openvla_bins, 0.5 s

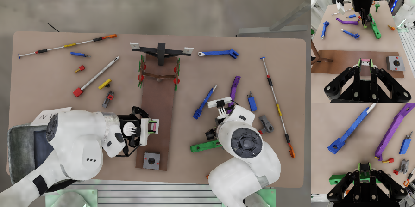R 256 98 820, 14 1 99, 94 -32 -13, 30. L -15 84 759, 70 8 71, -10 99 -1, 31. Camera 852, -2 -2 -100

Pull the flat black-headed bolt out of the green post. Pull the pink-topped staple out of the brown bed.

128 128 128 128 128 128 0 125 133 116 133 121 133 0
